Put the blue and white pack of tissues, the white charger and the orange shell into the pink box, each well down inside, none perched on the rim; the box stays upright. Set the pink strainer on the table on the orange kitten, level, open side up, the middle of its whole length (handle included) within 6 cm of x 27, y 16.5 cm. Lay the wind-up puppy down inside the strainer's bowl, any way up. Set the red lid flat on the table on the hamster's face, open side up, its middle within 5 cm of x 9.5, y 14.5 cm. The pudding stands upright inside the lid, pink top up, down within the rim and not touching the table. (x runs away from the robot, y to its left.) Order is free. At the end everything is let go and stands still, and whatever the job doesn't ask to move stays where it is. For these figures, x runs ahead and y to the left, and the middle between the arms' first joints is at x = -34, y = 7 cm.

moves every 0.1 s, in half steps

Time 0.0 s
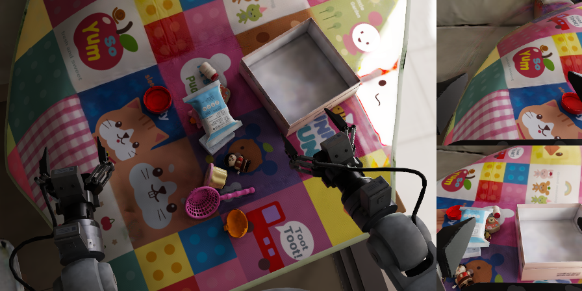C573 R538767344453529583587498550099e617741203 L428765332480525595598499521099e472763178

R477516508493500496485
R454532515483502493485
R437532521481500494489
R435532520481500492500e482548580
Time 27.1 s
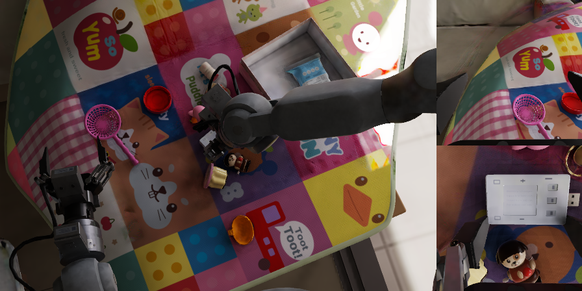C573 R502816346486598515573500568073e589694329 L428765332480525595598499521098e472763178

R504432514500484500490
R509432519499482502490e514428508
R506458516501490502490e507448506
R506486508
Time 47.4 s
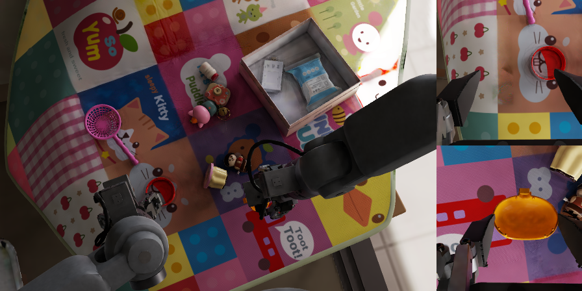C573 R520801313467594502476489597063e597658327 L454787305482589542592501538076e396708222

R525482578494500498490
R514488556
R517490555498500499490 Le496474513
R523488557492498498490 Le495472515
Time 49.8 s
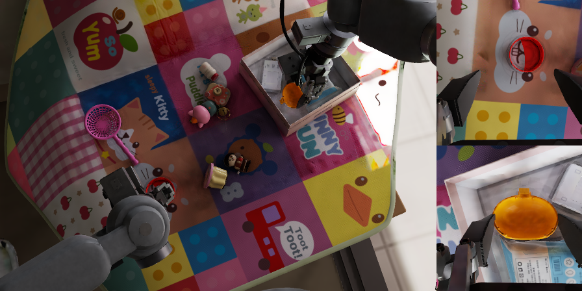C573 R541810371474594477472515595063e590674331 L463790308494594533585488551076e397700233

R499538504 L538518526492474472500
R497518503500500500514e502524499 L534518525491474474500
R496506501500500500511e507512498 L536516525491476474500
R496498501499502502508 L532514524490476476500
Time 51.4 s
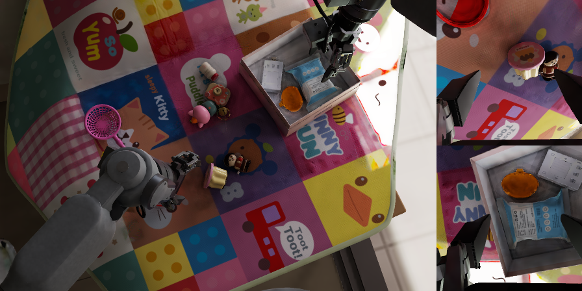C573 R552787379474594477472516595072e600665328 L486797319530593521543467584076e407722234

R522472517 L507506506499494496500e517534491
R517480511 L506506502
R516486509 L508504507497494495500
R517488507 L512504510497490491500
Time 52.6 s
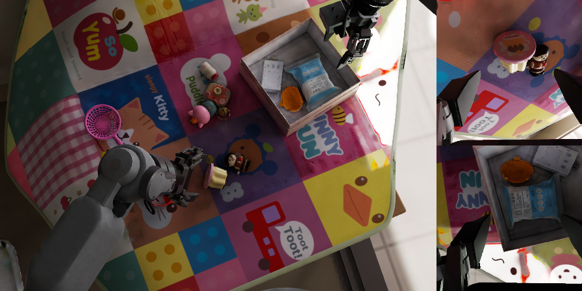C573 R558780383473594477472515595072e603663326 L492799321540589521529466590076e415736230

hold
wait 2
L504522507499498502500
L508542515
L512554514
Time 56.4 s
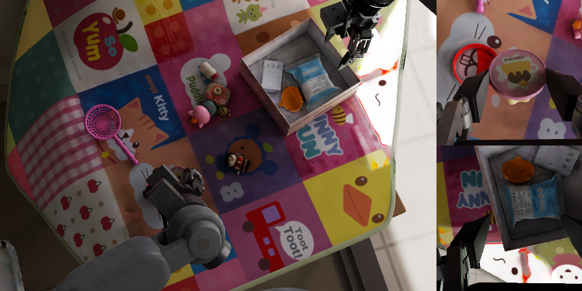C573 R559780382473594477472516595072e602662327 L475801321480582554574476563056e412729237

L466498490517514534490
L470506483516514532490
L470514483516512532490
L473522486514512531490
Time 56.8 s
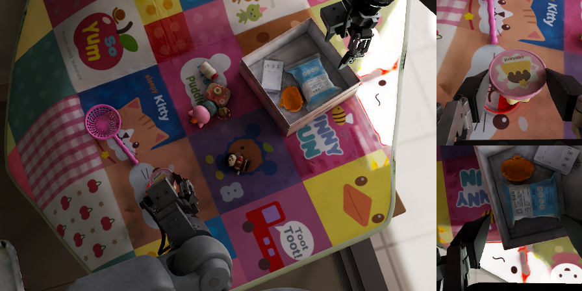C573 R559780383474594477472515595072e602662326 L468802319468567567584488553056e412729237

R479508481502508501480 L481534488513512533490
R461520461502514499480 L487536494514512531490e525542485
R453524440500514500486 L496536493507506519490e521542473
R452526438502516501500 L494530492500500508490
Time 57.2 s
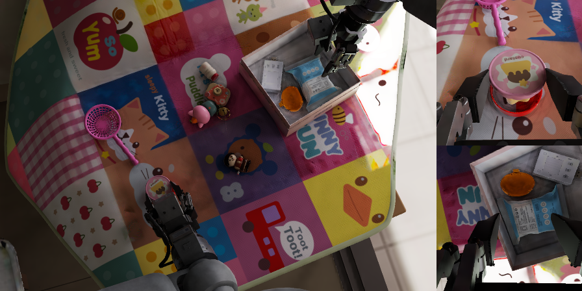C573 R551784377472595484483512598054e605658325 L466808317462556574588499547056e416735234

R454526438502516501500 L497516503501500504490
R470516453498508499500 L499508504e507520477
R469514457498508499500 L500506500e507524469
R458520458504516501500e523508492 L497506497
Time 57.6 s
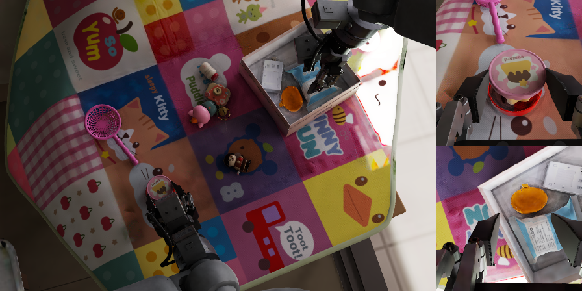C573 R544788369471595489493510599054e608657323 L466810318461555574589500546056e417738231

R457520448502514501500e525512493 L496504501
R455520443499514502500 L498502501502500501518
R448522445502516501500 L498502499502500501518e505518468
R464518454500510500500 L498502499500500500514e507522462
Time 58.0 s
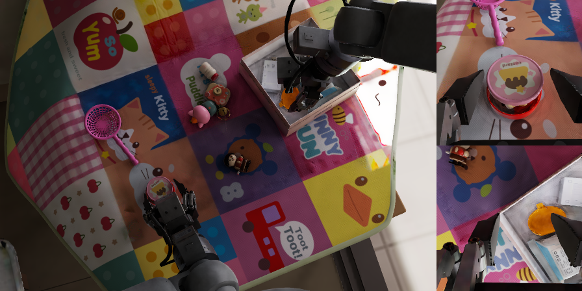C573 R536792360470595494504507600054e611659323 L466810318461554575589500546071e418740228

R466518452499508502500 L497506495
R463522458502514501500
R458524446500514500500 L506482487
R457520448500512500500 L515464471500502500500e505520447
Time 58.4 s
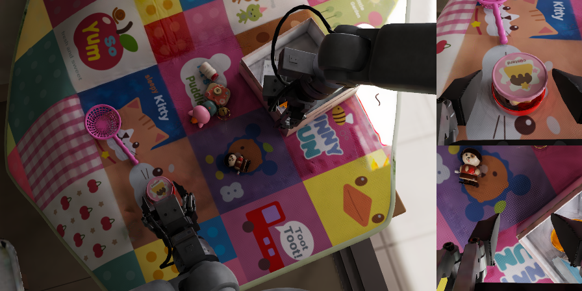C573 R529796353470595500515505599054e610662323 L466808316461554575589501546073e417740225

R463518456500510500500 L498452470496508499500e480500427
R472516462500508500500e474496509 L470452474491512495500
R479512471500506500500e470486510 L460448488495512496500
R487512475501504498500 L459448496497512497500e456456445
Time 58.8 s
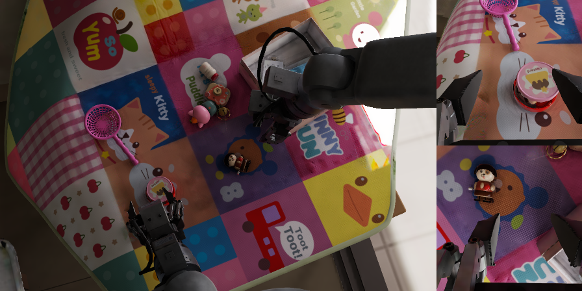C573 R523798347469595502521504598054e606662325 L460799312467558574592501539073e409734214

R486514477502506499500 L452454498494514498500e458452437
R485514475500506500500 L444456498496512499500
R483512472498504501500e472494508 L446458500496512499500
R484510478500504500500e468488509 L443458502494512498500
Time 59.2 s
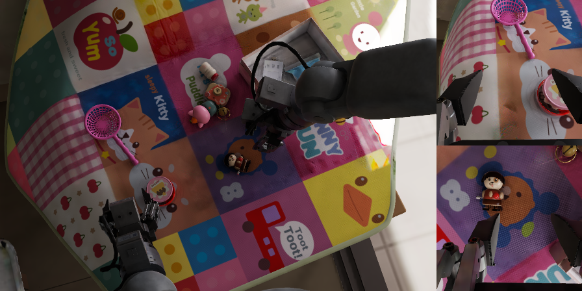C573 R519800344469595505525503597054e603663326 L449792311475563574595501531073e400721203

R491512481501504498500 L443456504494512500500
R491512481501504498500 L442456506496514501500
R489512480500504500500 L443458504496514499500
R487508481500504500500 L443464502496512501500
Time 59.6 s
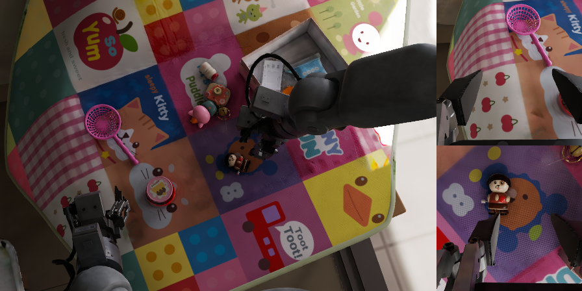C573 R517802341470595507528502596054e600663327 L437785311482566573597502522073e394707194

R493506488e475490505 L468476503498508501500
R487514481500504500500e469496507 L480484503
R487522481501508498500 L485490500498504501500
R488524476500508500500 L483488501498506501500
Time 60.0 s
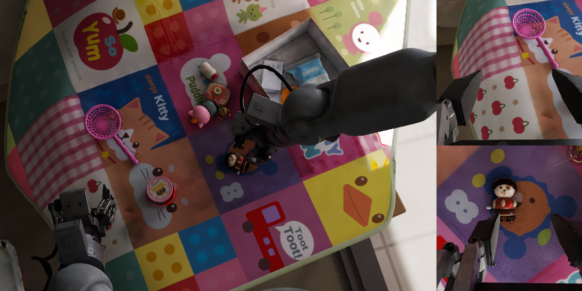C573 R515805339471595509533501594054e595664329 L433782311485568572598502519073e393702190

R485518479 L485490502
R489514480500504500500 L485492500
R490512484 L490494499
R490510484498504499500 L490494499498504501500
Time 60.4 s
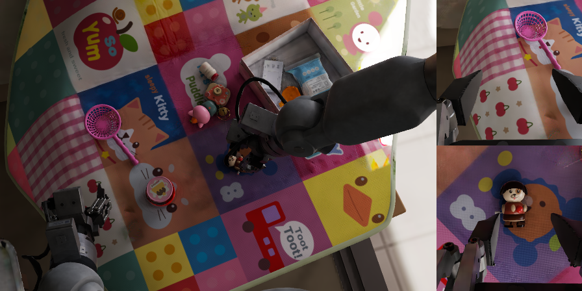C573 R513808336471595511536500593054e593667330 L431781311486568572598502518073e393700189

R491510487 L490494499
R489510488500504500500 L487494500
R492510491 L492496500
R496506493 L494498500
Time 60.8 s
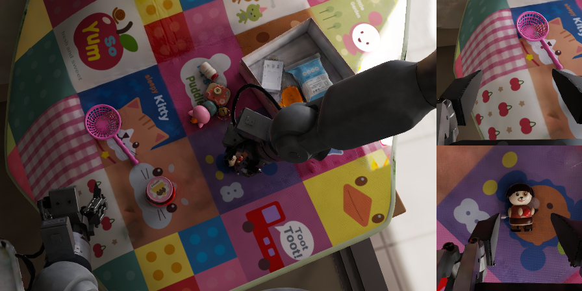C573 R511809335471595512538500593054e592668330 L429780311486568572598502518073e393698188

R499502496
hold
hold
hold
hold
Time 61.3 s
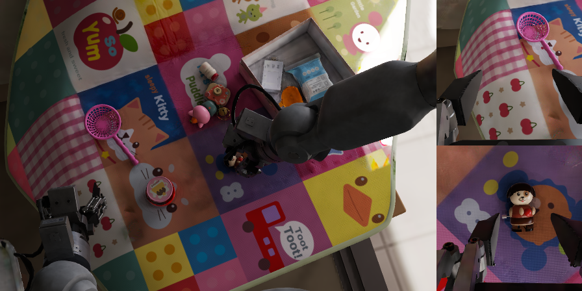C573 R511809334471595511538500593054e592669330 L429780312486568572598502517073e393698188

hold
hold
hold
R496522499500498500500
R492540500
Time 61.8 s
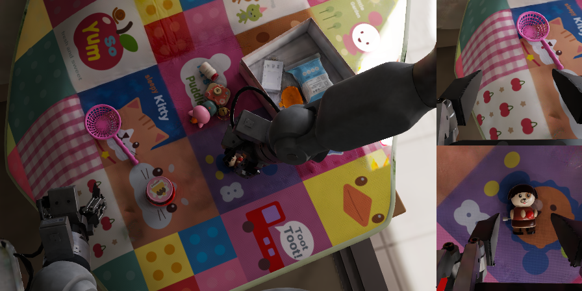C573 R510812334471595511537500593054e590670330 L429780312486568572599502517073e393698188

R496532501500498500500
R498526506500496500500
R498526506
R501522502
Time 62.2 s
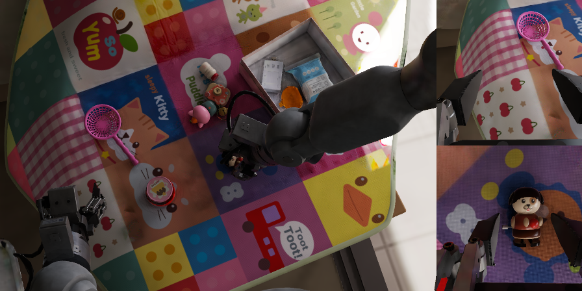C573 R509817334471595511536500593054e588674331 L429780312486568572599502517073e393698188

R504510501500498500461e504512499
R504504501500498500461e509506498
R502500501500500500472
R500500500500500500484
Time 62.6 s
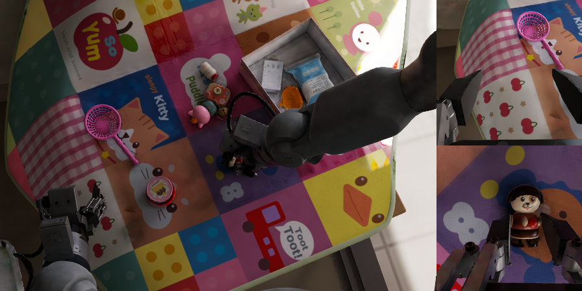C573 R509818334470595511535500594032e588675331 L429780312486568572599502517073e393698188

R502500501500500500484
R502500501500500500484
R499480502502502501490
R497460503501502502490
R493468502
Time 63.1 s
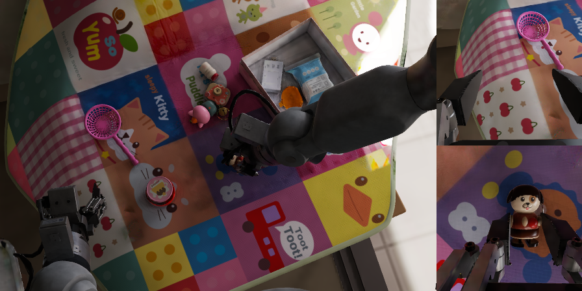C573 R509814335470595512536500593032e590673331 L429780312486568572599502517073e393698188

R496488501
hold
hold
hold
R475496507503500505490
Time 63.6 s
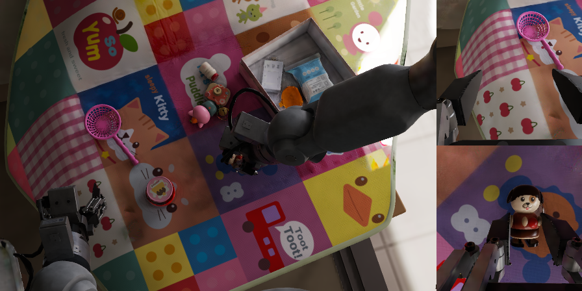C573 R508813335469594512536500593032e590673331 L429780311486568572599502517073e393698188

R449492516506502508490
R433488522507504511490
R429488522507504512490
R430490523507504512490e485528502
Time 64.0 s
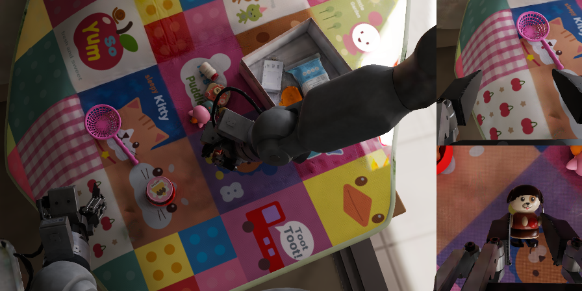C573 R495811339462591517538499593032e585675331 L429780312486568572599502517073e393698188

R430490523507502512490e485530502
R429488522507502512490
R428488524507504512490
R457492517504504507490
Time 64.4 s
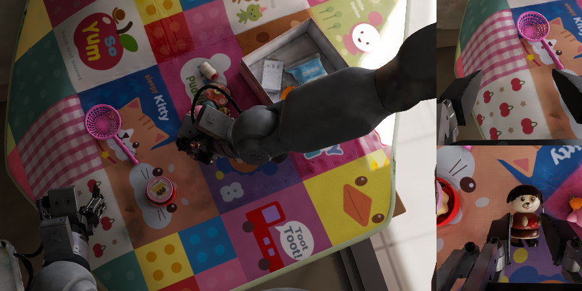C573 R482809343455587521539498592032e581680332 L429780311486568572599502517073e393698188

R460494515504502507490
R442492520507504511490
R426488524509504511490
R456492514504502507490e488524498
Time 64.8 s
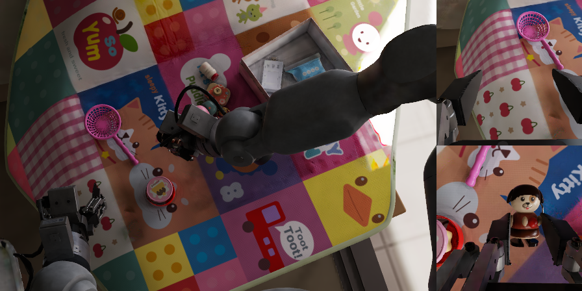C573 R471807346450583525541497591032e575683332 L429780311486568572599502517073e393698188

R459494517504502507490e492526498
R446494521505504510490
R427488522507504512490
R456490516504502507490
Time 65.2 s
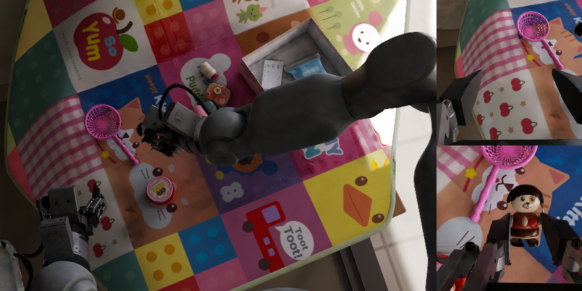C573 R460805349445579529543497590032e571688331 L429780311486568572599502517073e393698188

R459494519505502506490
R443494523507504511490
R427490522507504512490e472546489
R460498515504502507490e490536493
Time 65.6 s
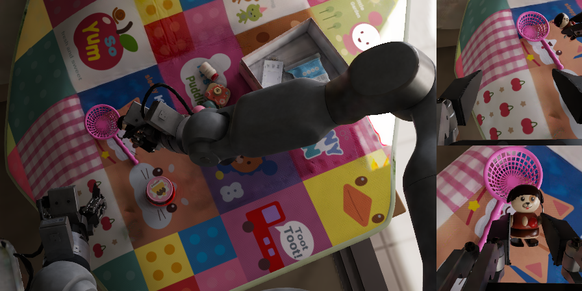C573 R449804352441574533545496589032e565693330 L429780311486568572599502517073e393698188

R459500519504504507490
R443502523505504510490
R427502522507504512490
R459502517504502507490e483540487
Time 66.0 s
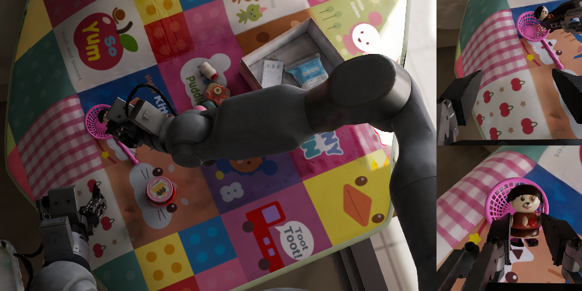C573 R438804356437569536547496588032e559699327 L429780311486568572599502517073e393698188

R468520516505502506490e489552482
R459536519505504510490
R470540510504504507490
R492536506
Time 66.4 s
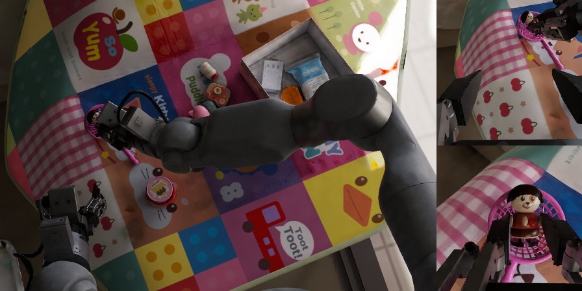C573 R432810358434564539548496587032e555708324 L429780311486568572599502517073e393698188

R504520507502502501514e505526491
R503508503500500500510e508518494
R500502500498500501507
hold
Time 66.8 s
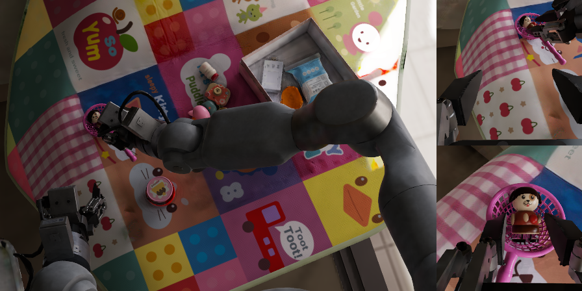C573 R432812358434564539548496587040e556711323 L429780311486568572599502517073e393698188

hold
hold
hold
R507478496
R516458490
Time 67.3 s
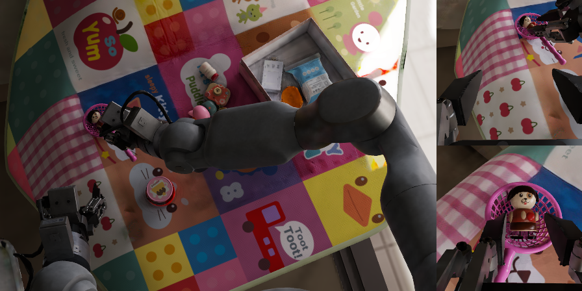C573 R434810358435564540549496587040e558710323 L429780311486568572599502517073e393698188

R522432482
R524416474e559472520
R519424472e554482514
R512436474
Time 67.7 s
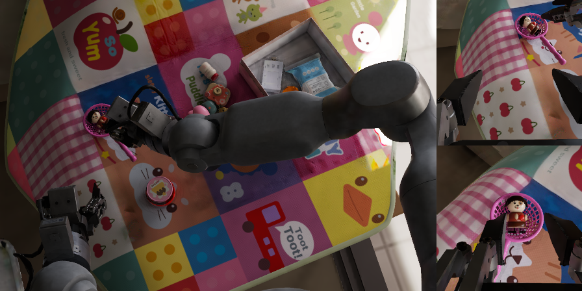C573 R439796355435564540549496587040e568705327 L429780311486568572599502517073e393698188

R505466483
R500486494
hold
hold
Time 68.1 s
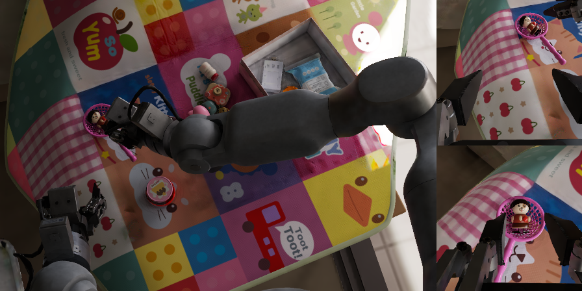C573 R439793353434564539548496587040e570703328 L429780311486568572599502517073e393698188

hold
hold
hold
hold
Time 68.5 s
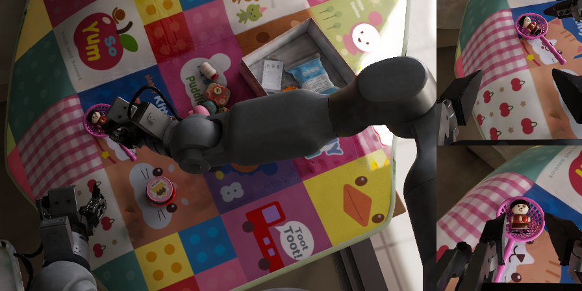C573 R439793353434564539548496587040e570703328 L429780311486568572599502517073e393698188

hold
hold
hold
hold
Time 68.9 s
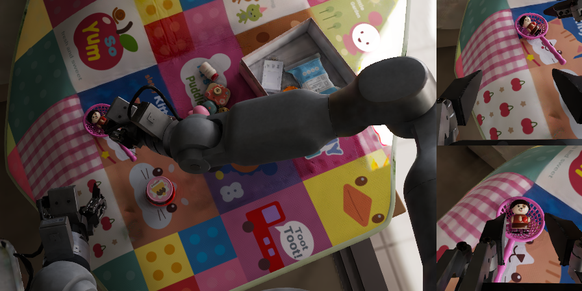C573 R439793353434564539548496587040e570703328 L429780311486568572599502517073e393698188

hold
hold
hold
hold
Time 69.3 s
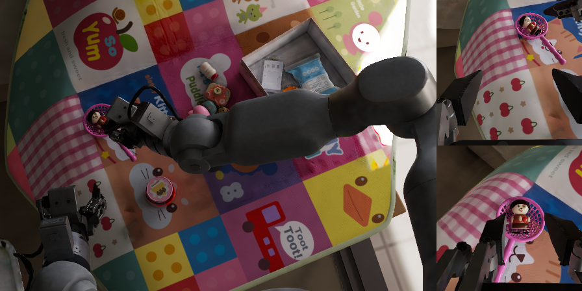C573 R439793353434564539548496587040e570703328 L429780311486568572599502517073e393698188

done
